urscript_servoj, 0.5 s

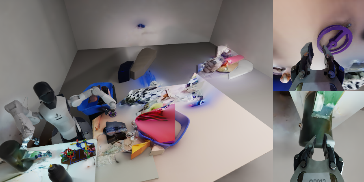R joints -100 81 98 -112 31 -51 74, 309 -364 349, -11 -53 -84, 98 -19 -1, 21. L joints -77 -13 146 -75 110 -12 42, 130 670 39, -3 -9 -100, -96 29 0, 32. Camera 1532 217 1658, -66 42 -62, 53 85 0
servoj([-1.7421, 1.4147, 1.7127, -1.9621, 0.5489, -0.8948, 1.2911]) # right
rq_move(212) # right
servoj([-1.3421, -0.2333, 2.5420, -1.3023, 1.9159, -0.2019, 0.7286]) # left
rq_move(189) # left

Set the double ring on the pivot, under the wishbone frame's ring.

rq_move(210) # right
servoj([-1.3350, -0.1543, 2.5086, -1.2634, 1.9592, -0.2228, 0.7037]) # left
rq_move(196) # left
